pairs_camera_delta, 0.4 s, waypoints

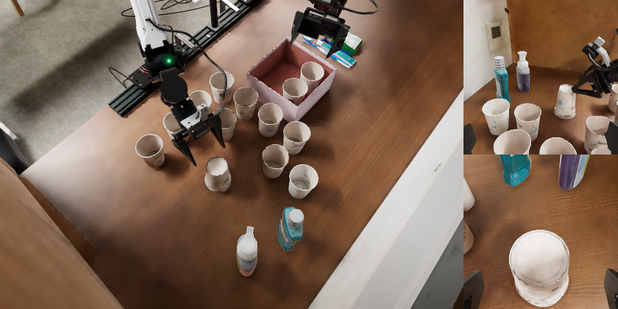R -59 -4 845, 47 85 21, -81 52 -27, 81. L 193 -264 834, -45 80 -39, -89 -41 18, 91. Camera 871, 0 -46 -89

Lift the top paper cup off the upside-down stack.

R: position x=+19 y=+34 z=+15 rotation rx=+0.5 ry=-0.3 rz=+0.1 grip=-1 | L: position x=+0 y=+0 z=+0 rotation rx=-0.1 ry=+0.0 rz=+0.0 grip=+1
